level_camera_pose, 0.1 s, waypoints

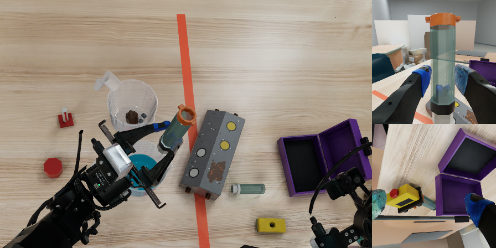R 432 756 177, 15 92 35, -54 -23 81, 89. L 105 677 274, 76 -32 57, 61 1 -80, 27. Camera 865, 17 91 39, 98 -18 0
R608689294515592535446477581089 L526669318576468557561501420027

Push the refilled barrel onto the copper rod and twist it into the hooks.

R618689292518590539435481574090 L526669318575467558561501421000
